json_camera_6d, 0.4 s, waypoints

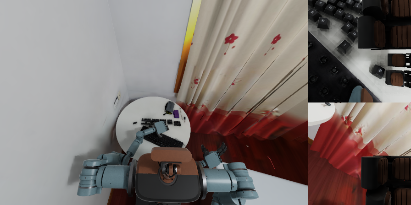R 473 381 1036, 0 -21 98, -100 1 0, 145, tips -79 -43 124, -125 -204 92, -101 -217 86, -14 -82 62, 6 -92 53. L 80 299 1250, -24 48 84, 70 -52 50, 38, tips -72 78 104, -76 124 112, -55 140 112, -12 82 61, 8 92 54. Camera 1176, 1 -64 -77
{"right": {"position": [0.473, 0.381, 1.036], "rotation": [0.014, 0.978, 0.207, -1.000, 0.014, 0.002], "gripper": 0.145, "thumb": [-0.079, -0.043, 0.124], "index": [-0.125, -0.204, 0.092], "middle": [-0.101, -0.217, 0.086], "ring": [-0.014, -0.082, 0.062], "little": [0.006, -0.092, 0.053]}, "left": {"position": [0.080, 0.299, 1.250], "rotation": [-0.676, -0.708, 0.206, 0.696, -0.520, 0.496], "gripper": 0.038, "thumb": [-0.072, 0.078, 0.104], "index": [-0.076, 0.124, 0.112], "middle": [-0.055, 0.140, 0.112], "ring": [-0.012, 0.082, 0.061], "little": [0.008, 0.092, 0.054]}}

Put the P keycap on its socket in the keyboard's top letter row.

{"right": {"position": [0.473, 0.381, 1.036], "rotation": [0.014, 0.978, 0.207, -1.000, 0.014, 0.001], "gripper": 0.144, "thumb": [-0.079, -0.043, 0.124], "index": [-0.126, -0.204, 0.092], "middle": [-0.101, -0.217, 0.086], "ring": [-0.014, -0.082, 0.062], "little": [0.006, -0.092, 0.053]}, "left": {"position": [0.080, 0.275, 1.240], "rotation": [-0.832, -0.545, 0.102, 0.509, -0.677, 0.532], "gripper": 0.045, "thumb": [-0.073, 0.077, 0.105], "index": [-0.077, 0.127, 0.112], "middle": [-0.055, 0.141, 0.112], "ring": [-0.012, 0.082, 0.061], "little": [0.008, 0.092, 0.054]}}
